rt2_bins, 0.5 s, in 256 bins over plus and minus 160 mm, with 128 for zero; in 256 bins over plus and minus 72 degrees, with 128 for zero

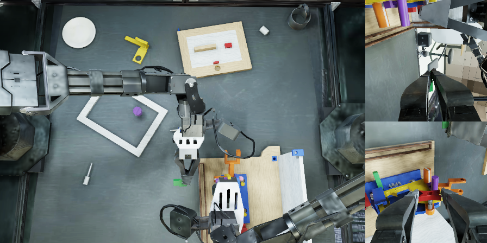R -134 -89 131, 47 3 -88, 88 2 47, 30. L -110 -6 143, -90 -6 -44, -44 0 90, 0. Camera -122 3 857, 20 0 -98, 1 -100 0

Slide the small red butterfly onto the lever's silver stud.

0 127 128 129 128 128 128 156 128 128 128 128 128 128 255
